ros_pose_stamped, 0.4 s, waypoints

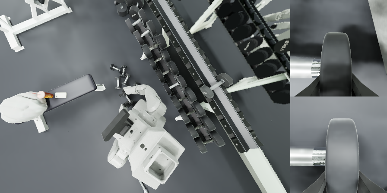R 448 -139 102, 3 20 -98, 97 -25 -2, 34. L 278 -72 102, -12 -40 -91, -97 26 2, 34. Base. Camera 96 -156 1708, 4 -10 -99, -77 -64 4
right_pose: {position: {x: 0.4476, y: -0.1387, z: 0.1022}, orientation: {x: -0.789, y: -0.606, z: -0.075, w: 0.069}}
right_gripper: {position: 0.0337}
left_pose: {position: {x: 0.2775, y: -0.0718, z: 0.1020}, orientation: {x: 0.595, y: -0.775, z: 0.124, w: 0.174}}
left_gripper: {position: 0.0338}
base: {forward: 0.0000, left: 0.0000, turn_left: 0.000}

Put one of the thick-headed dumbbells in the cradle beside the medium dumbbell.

right_pose: {position: {x: 0.4693, y: -0.1381, z: 0.1202}, orientation: {x: -0.789, y: -0.605, z: -0.090, w: 0.058}}
right_gripper: {position: 0.0000}
left_pose: {position: {x: 0.2848, y: -0.0917, z: 0.1211}, orientation: {x: 0.584, y: -0.777, z: 0.147, w: 0.183}}
left_gripper: {position: 0.0000}
